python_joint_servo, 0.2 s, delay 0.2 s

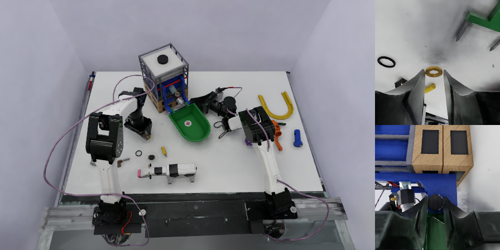R joints 17 152 85 67 -37 91, 530 -12 60, 59 81 1, 1 0 -100, 22. L joints -11 118 85 -60 -2 -68, 350 221 34, -3 3 -100, 86 -52 -4, 26. Camera -169 60 981, 52 -3 -86, -3 -100 2
right.servo_j([0.296, 2.647, 1.479, 1.164, -0.644, 1.580])
right.gripper.move(0.022)
left.servo_j([-0.186, 2.056, 1.489, -1.042, -0.032, -1.195])
left.gripper.move(0.026)

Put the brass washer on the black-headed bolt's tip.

right.servo_j([0.292, 2.648, 1.482, 1.162, -0.645, 1.580])
right.gripper.move(0.000)
left.servo_j([-0.189, 2.032, 1.508, -1.060, -0.012, -1.198])
left.gripper.move(0.000)
